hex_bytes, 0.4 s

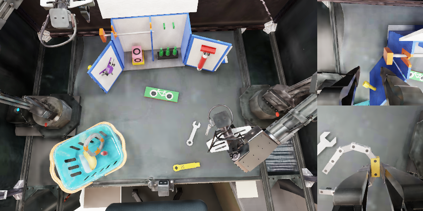R 247 687 89, 10 84 54, 88 -33 35, 11. L -271 521 446, 1 100 0, 100 -1 9, 32. Camera 814, -1 97 25, 100 1 0

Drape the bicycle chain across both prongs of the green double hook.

A057D6824706936684FFF8008008008008008007E5
